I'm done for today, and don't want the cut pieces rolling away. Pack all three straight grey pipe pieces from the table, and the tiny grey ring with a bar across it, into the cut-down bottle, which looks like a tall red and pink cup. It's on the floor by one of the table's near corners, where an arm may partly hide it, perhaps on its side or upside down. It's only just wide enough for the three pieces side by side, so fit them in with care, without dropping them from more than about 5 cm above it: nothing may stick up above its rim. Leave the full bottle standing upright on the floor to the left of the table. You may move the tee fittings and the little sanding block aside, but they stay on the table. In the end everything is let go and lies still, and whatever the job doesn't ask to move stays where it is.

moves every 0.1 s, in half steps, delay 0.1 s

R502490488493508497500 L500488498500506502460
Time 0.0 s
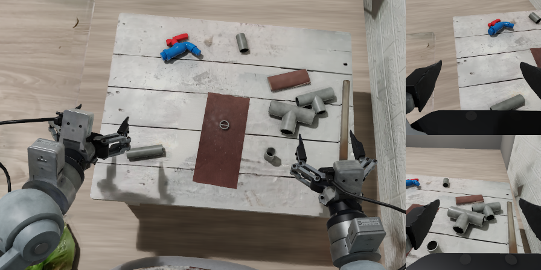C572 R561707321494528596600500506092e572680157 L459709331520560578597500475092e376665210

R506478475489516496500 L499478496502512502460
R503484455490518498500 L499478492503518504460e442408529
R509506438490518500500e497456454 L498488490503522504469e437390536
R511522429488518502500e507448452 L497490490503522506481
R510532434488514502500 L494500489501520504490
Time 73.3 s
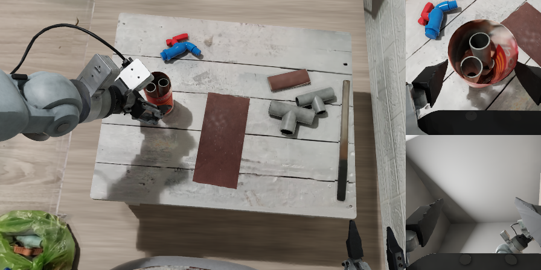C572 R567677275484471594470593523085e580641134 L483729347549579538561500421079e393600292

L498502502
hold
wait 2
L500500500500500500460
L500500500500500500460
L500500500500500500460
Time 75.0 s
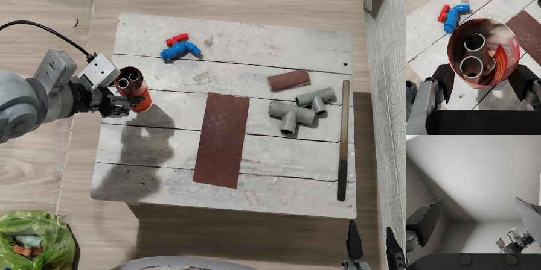C572 R567677275484471594470593523085e580641134 L470718345553575540565494424057e379597276

L443486486499496494490
L427488487499494496490
L454492491
L454496491502496498490
L442500489499494496490
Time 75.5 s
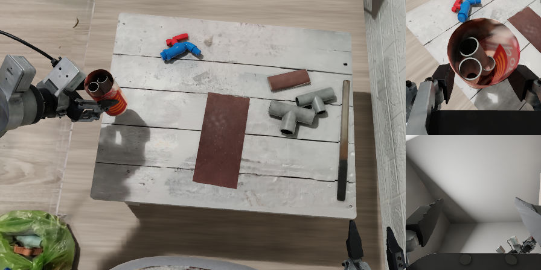C572 R567677275484471594470593523085e580641134 L456716343555573541567492426057e370599262

L427508485497492496490
L451502495
L453508495500494500490
L444514490500494498490
L429524487500492498490e474556425
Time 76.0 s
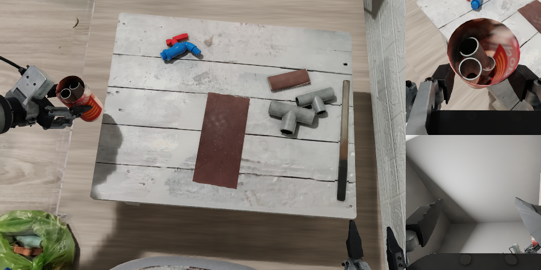C572 R567677275484471594470593523085e580641134 L442719339554572543570490430057e364605249

L451514495e483544444
L459520498500494500490
L451528495500492500490
L438542489498490500490e497512482
L459528494500494500490e499502494
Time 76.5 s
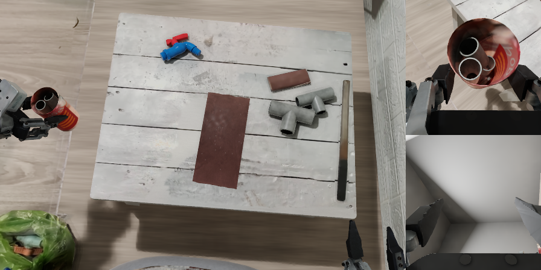C572 R567677275484471594470593523085e580641134 L430725337551573546574489434057e361614238

L465534497500494502490
L463546496498492502490
L456560491498488502490
L472534500500492502490
L478538501500494502490
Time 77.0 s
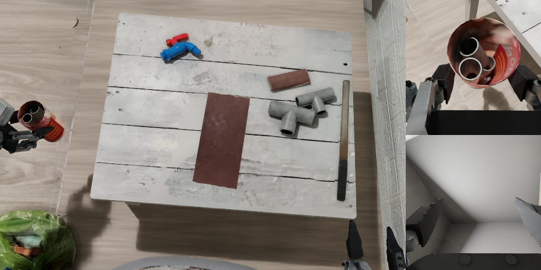C572 R567677275484471594470593523085e580641134 L419738334546575548579490440057e361628229

L478552503500492502490
L475572496498490502490
L484544500500494502490
L488544504501492504490
L491558505501490504490
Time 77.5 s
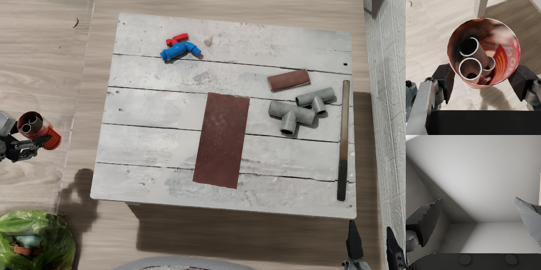C572 R567677275484471594470593523085e580641134 L414750335541576551583493445057e363641224

L493574497499490504490
L492548499499494504490
L497546505501492504490
L499560508501490504490
L506576499499490504490
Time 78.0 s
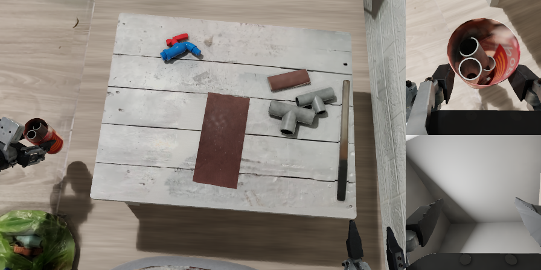C572 R567677275484471594470593523085e580641134 L414766334534577554587495451057e368654222

L498548502501494504490
L501546506501494504490
L501558508501492506490
L510566502499492504490
L504550501499494504490
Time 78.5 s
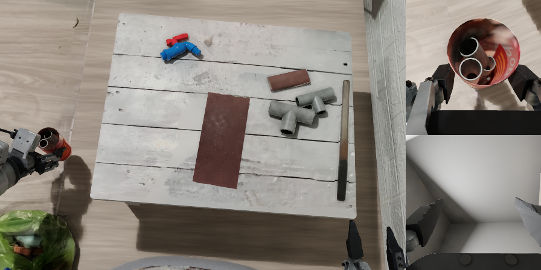C572 R567677275484471594470593523085e580641134 L414782334527579555590499457057e375666222

L501536506
L501532506
L503530504
L503524504
L503518504
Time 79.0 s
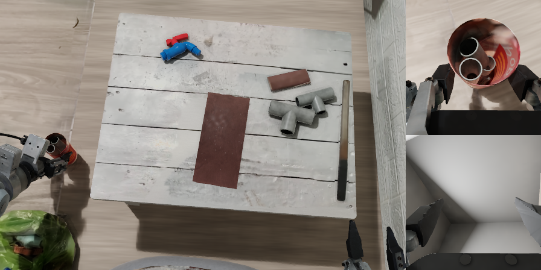C572 R567677275484471594470593523085e580641134 L414790334525579556591500459057e379672224

L503512504
L503510506
L503510506
L505512503
L503514504
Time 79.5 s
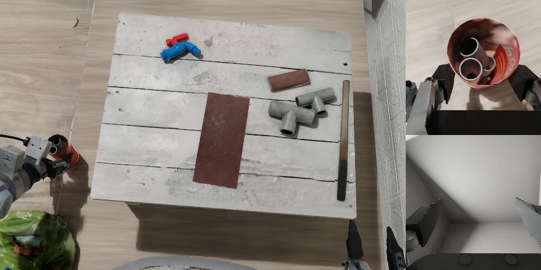C572 R567677275484471594470593523085e580641134 L415793335525579556591500459057e381674225

L503508504
L503500504
hold
hold
hold
L502500502500500500531
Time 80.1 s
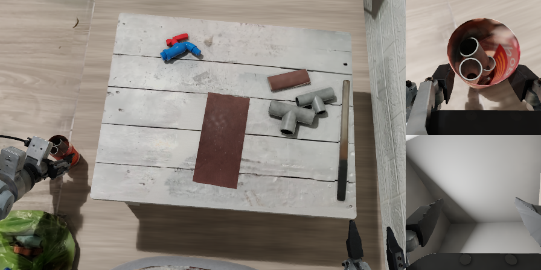C572 R567677275484471594470593523085e580641134 L415794335525579556591500459057e382675225

L502500502500500500531
L502500502500500500528
L500498502502500500512
hold
hold
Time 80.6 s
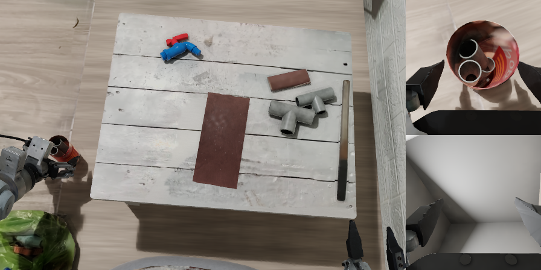C572 R567677275484471594470593523085e580641134 L415794335525579556591500458087e381675225

hold
hold
L494480487
L488458476
L485432466
L488414463
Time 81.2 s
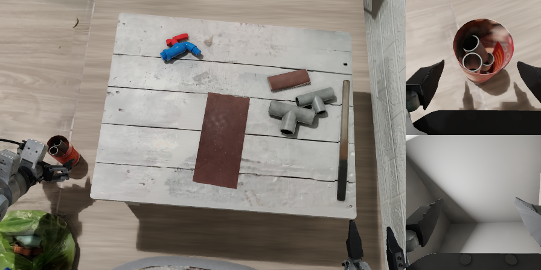C572 R567677275484471594470593523085e580641134 L412787331525579556591501459087e377667221

L493402467
L497400470
L500400476
L503400479
L506438489
